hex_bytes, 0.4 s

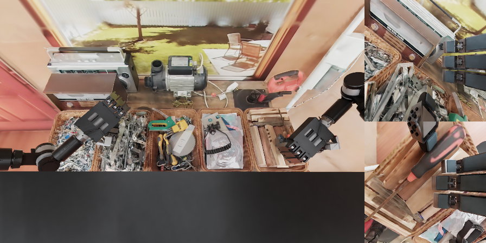R 502 752 247, 7 92 38, 99 -11 9, 17, tips -113 -66 130, -103 -103 121, -66 -105 119, -46 -126 115. L -287 691 367, -25 83 49, 15 -46 87, 46, tips -113 64 132, -111 115 132, -88 136 133, -65 155 125. Base. Head 0 63. Camera 864, 1 89 45, 100 -1 0

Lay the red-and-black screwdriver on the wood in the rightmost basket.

7F07FC826800800800DB980080080080080080080080080080080080080080080080080080099C800800800800800800800800800800800800800800800800800
